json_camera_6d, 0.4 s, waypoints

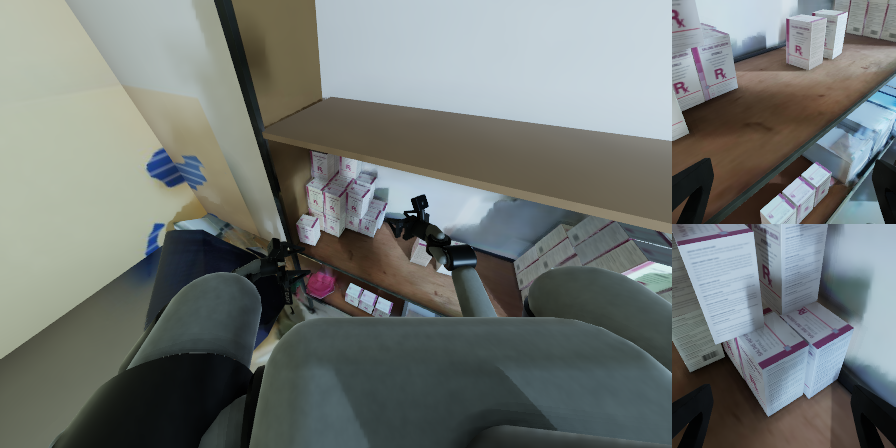R 224 -25 681, -46 -39 80, 88 -34 33, 78. L -106 121 625, 94 -10 32, 30 69 -66, 89. Base. Camera 657, 0 -69 -72
{"right": {"position": [0.224, -0.025, 0.681], "rotation": [-0.145, -0.852, -0.503, 0.878, -0.345, 0.331], "gripper": 0.078}, "left": {"position": [-0.106, 0.121, 0.625], "rotation": [0.150, -0.715, -0.683, 0.297, 0.691, -0.658], "gripper": 0.089}, "base": [0.000, 0.000, 0.000]}

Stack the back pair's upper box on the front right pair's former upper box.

{"right": {"position": [0.174, -0.069, 0.706], "rotation": [-0.225, -0.781, -0.583, 0.571, -0.590, 0.570], "gripper": 0.079}, "left": {"position": [-0.106, 0.121, 0.625], "rotation": [0.150, -0.715, -0.683, 0.297, 0.691, -0.658], "gripper": 0.090}, "base": [0.000, 0.000, 0.000]}
